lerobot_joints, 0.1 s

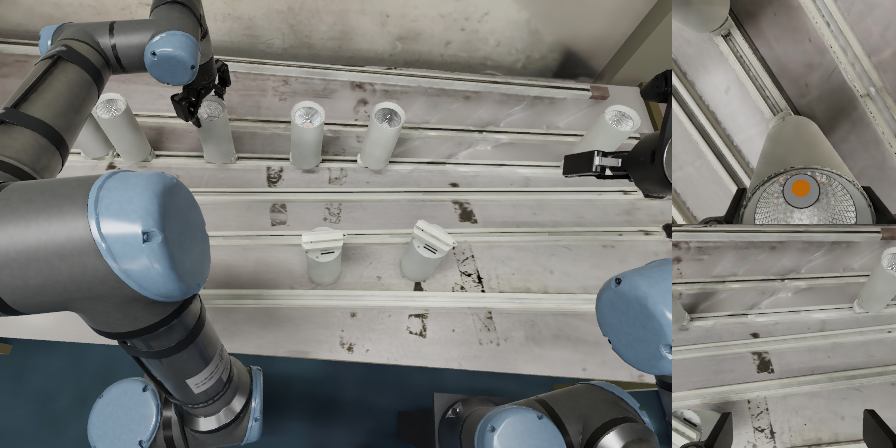R joints -73 -53 -112 -78 81 16, 370 -374 413, 47 -3 -88, -2 -100 2, 88. L joints -79 -108 -88 -74 95 -50, 618 308 188, -2 8 -100, 86 -50 -6, 76. Camera 35 -9 892, 42 2 -91, 7 -100 2
{"right_j1.pos": -72.8, "right_j2.pos": -53.2, "right_j3.pos": -111.8, "right_j4.pos": -78.5, "right_j5.pos": 80.6, "right_j6.pos": 15.9, "right_grip.pos": 100, "left_j1.pos": -79.3, "left_j2.pos": -108.3, "left_j3.pos": -88.3, "left_j4.pos": -73.9, "left_j5.pos": 94.8, "left_j6.pos": -49.5, "left_grip.pos": 87}

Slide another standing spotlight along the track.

{"right_j1.pos": -72.8, "right_j2.pos": -53.2, "right_j3.pos": -111.8, "right_j4.pos": -78.5, "right_j5.pos": 80.6, "right_j6.pos": 15.9, "right_grip.pos": 100, "left_j1.pos": -80.7, "left_j2.pos": -108.6, "left_j3.pos": -87.9, "left_j4.pos": -74.1, "left_j5.pos": 94.7, "left_j6.pos": -50.9, "left_grip.pos": 41}
